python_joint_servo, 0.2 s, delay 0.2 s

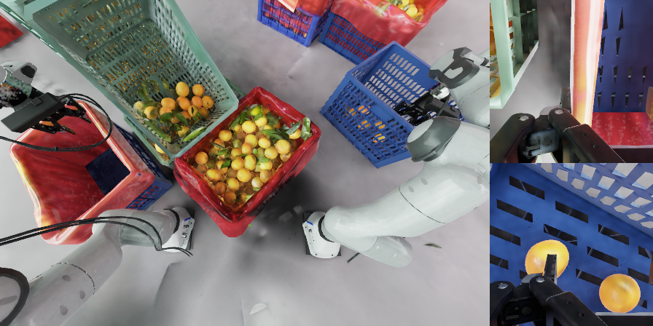R joints -27 34 -13 -81 11 94 -16, 506 -735 190, -24 27 -93, 43 89 15, 71. L joints -4 -31 30 -125 15 97 -25, 344 620 416, 0 1 -100, -72 70 0, 60. Camera 67 -2 915, 29 3 -96, 3 -100 -2
right.servo_j([-0.463, 0.599, -0.233, -1.422, 0.190, 1.633, -0.282])
right.gripper.move(0.071)
left.servo_j([-0.068, -0.543, 0.518, -2.180, 0.264, 1.691, -0.430])
left.gripper.move(0.060)

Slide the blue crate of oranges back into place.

right.servo_j([-0.446, 0.522, -0.223, -1.414, 0.148, 1.587, -0.353])
left.servo_j([-0.070, -0.537, 0.513, -2.157, 0.257, 1.671, -0.430])
